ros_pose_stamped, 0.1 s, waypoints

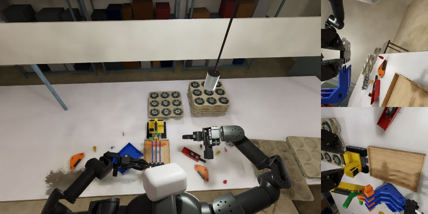R 452 -176 318, 39 49 -78, -19 87 46, 30. L 306 90 234, -12 -96 -24, 92 -2 -39, 16. Camera -57 16 1258, 64 -3 -77, -5 -100 0
right_pose: {position: {x: 0.4518, y: -0.1758, z: 0.3178}, orientation: {x: -0.042, y: 0.942, z: 0.252, w: 0.219}}
right_gripper: {position: 0.0300}
left_pose: {position: {x: 0.3058, y: 0.0902, z: 0.2345}, orientation: {x: 0.470, y: 0.631, z: -0.537, w: 0.303}}
left_gripper: {position: 0.0158}

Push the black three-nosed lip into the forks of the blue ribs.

right_pose: {position: {x: 0.4512, y: -0.1759, z: 0.3179}, orientation: {x: -0.044, y: 0.942, z: 0.252, w: 0.220}}
right_gripper: {position: 0.0302}
left_pose: {position: {x: 0.3109, y: 0.0901, z: 0.2321}, orientation: {x: 0.466, y: 0.634, z: -0.538, w: 0.302}}
left_gripper: {position: 0.0000}
